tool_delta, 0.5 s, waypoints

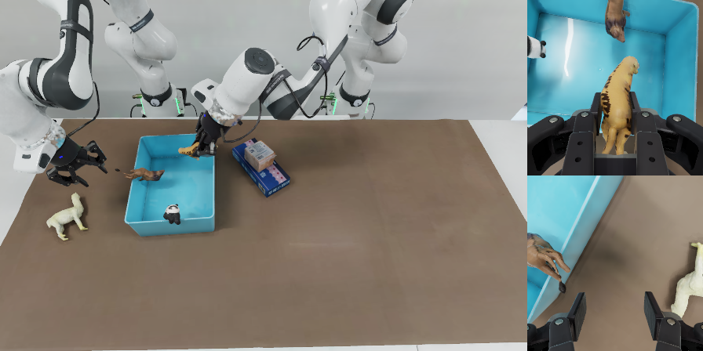R -454 724 512, 20 97 11, -77 23 -60, 59. L -171 679 580, -50 86 3, -19 -15 97, 28. Camera 873, 2 81 59, 100 -3 0

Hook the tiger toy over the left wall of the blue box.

R469545523481498510499 L490487509514490517472
